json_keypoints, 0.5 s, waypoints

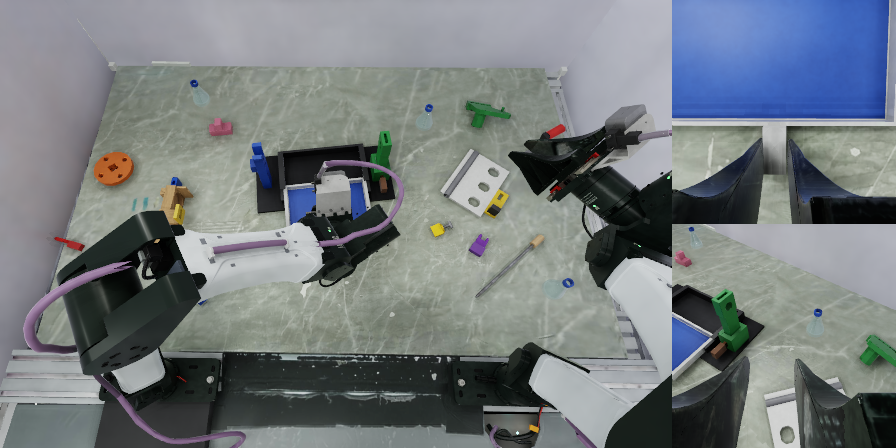R 339 -295 233, 78 63 0, 63 -78 0, 33. L 272 13 30, 69 10 -72, 14 -99 0, 16. Camera 1 -1 720, 39 1 -92, 1 -100 0
{"right": {"points": [245.8, -370.7, 233.5, 322.3, -274.6, 233.5, 355.5, -315.5, 233.3]}, "left": {"points": [189.4, 1.0, 116.4, 274.4, -5.3, 30.0, 269.4, 30.5, 30.1]}}

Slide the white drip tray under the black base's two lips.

{"right": {"points": [245.9, -370.9, 233.5, 322.1, -274.4, 233.5, 355.9, -315.9, 233.3]}, "left": {"points": [206.0, 3.1, 116.3, 289.3, 5.0, 29.4, 286.5, 24.8, 29.5]}}
